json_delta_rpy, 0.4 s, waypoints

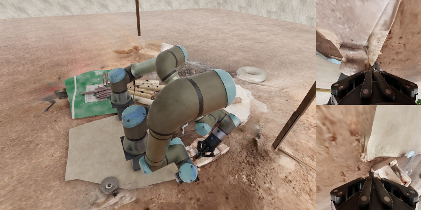R 280 -397 -154, 44 41 -80, -11 91 41, 0. L 328 -363 -108, -68 -8 -73, 18 -98 -7, 0. Camera -105 -828 732, 29 74 -60, 93 -36 0

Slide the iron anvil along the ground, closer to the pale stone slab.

{"right": {"position": {"x": -1.6, "y": -0.6, "z": -11.4}, "rotation": {"roll": 0.0, "pitch": 0.1, "yaw": 0.0}}, "left": {"position": {"x": -1.1, "y": -1.3, "z": -8.6}, "rotation": {"roll": 0.0, "pitch": 0.0, "yaw": -0.1}}}
